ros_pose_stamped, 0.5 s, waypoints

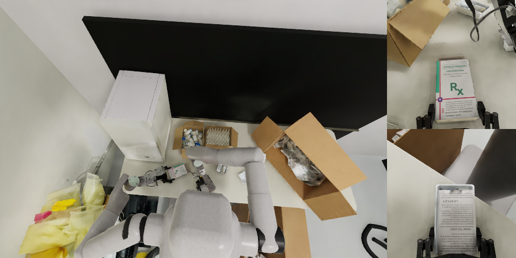R 221 -39 23, -45 -28 -85, -53 85 0, 64. L 279 183 30, 37 -73 -58, -89 -45 0, 70. Camera 60 40 1164, 44 1 -90, 6 -100 2
right_pose: {position: {x: 0.2206, y: -0.0394, z: 0.0234}, orientation: {x: 0.267, y: -0.923, z: 0.076, w: 0.266}}
right_gripper: {position: 0.0635}
left_pose: {position: {x: 0.2788, y: 0.1832, z: 0.0299}, orientation: {x: 0.755, y: -0.466, z: 0.392, w: 0.241}}
left_gripper: {position: 0.0700}

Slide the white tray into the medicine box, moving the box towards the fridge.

right_pose: {position: {x: 0.2196, y: -0.0392, z: 0.0235}, orientation: {x: 0.267, y: -0.923, z: 0.076, w: 0.266}}
right_gripper: {position: 0.0536}
left_pose: {position: {x: 0.2795, y: 0.1818, z: 0.0266}, orientation: {x: 0.755, y: -0.466, z: 0.392, w: 0.242}}
left_gripper: {position: 0.0570}
